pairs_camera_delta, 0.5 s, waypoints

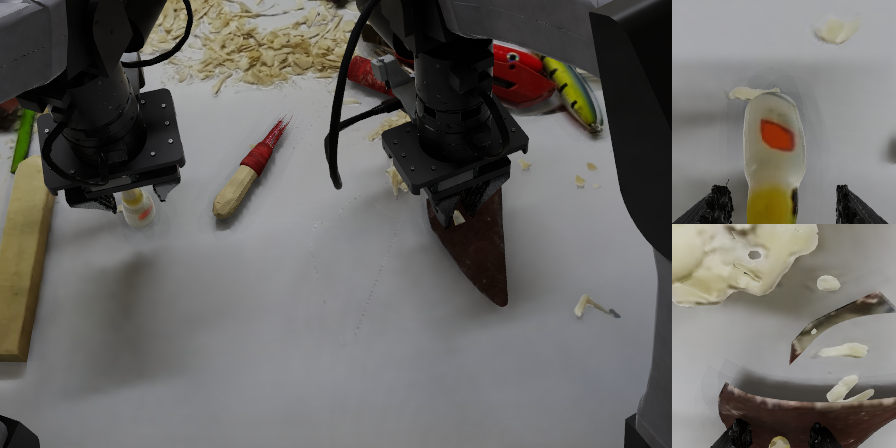R 103 -14 803, 10 63 77, 92 -36 16, 23. L -166 -26 766, 2 43 90, 97 -22 9, 40. Camera 739, 0 -44 -90

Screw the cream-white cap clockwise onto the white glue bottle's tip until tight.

R: position x=-1 y=-1 z=-5 rotation rx=+1.5 ry=-0.9 rz=+0.6 grip=-1 | L: position x=-3 y=+3 z=+2 rotation rx=-0.9 ry=-1.1 rz=+0.0 grip=-1
